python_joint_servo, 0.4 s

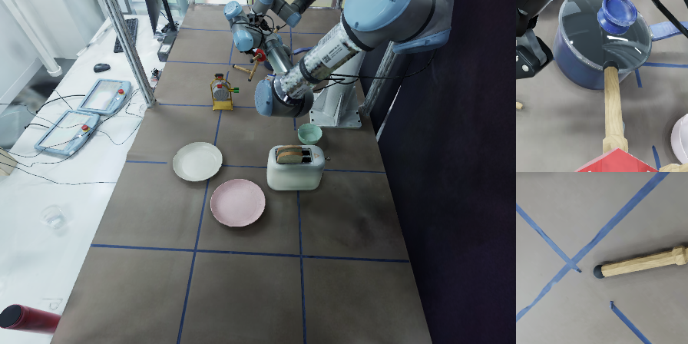R joints 39 -80 114 -73 91 197, 516 -319 159, 47 2 -88, -64 70 -32, 40. L joints -34 -157 -68 -103 -143 18, 393 -170 217, -39 -37 -84, -92 16 36, 65. Camera 371 1121 1008, 1 -57 -82, -100 -4 1
right.servo_j([0.673, -1.391, 1.984, -1.269, 1.589, 3.447])
right.gripper.move(0.040)
left.servo_j([-0.597, -2.743, -1.191, -1.801, -2.493, 0.312])
left.gripper.move(0.065)

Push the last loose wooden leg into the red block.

right.servo_j([0.763, -1.243, 1.853, -1.539, 1.799, 4.137])
left.servo_j([-0.596, -2.740, -1.191, -1.802, -2.493, 0.312])
left.gripper.move(0.024)
